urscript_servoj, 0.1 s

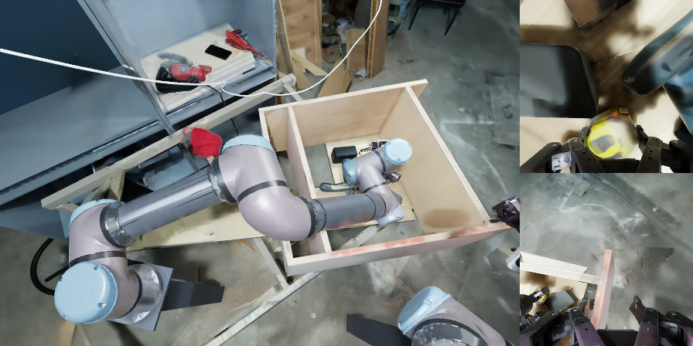R joints 58 -129 147 -124 -94 -151, 294 -466 347, 19 -19 -96, -86 -50 -7, 64. L joints 28 -12 44 -134 -81 -34, 582 -290 9, 24 -12 -96, 44 90 0, 67. Camera 74 18 966, 41 15 -90, 19 -98 -8
servoj([1.0122, -2.2457, 2.5611, -2.1560, -1.6393, -2.6371]) # right
rq_move(70) # right
servoj([0.4931, -0.2044, 0.7658, -2.3457, -1.4181, -0.5930]) # left
rq_move(59) # left

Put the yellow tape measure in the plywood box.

rq_move(71) # right
servoj([0.4924, -0.1997, 0.7643, -2.3478, -1.4189, -0.5904]) # left
rq_move(176) # left
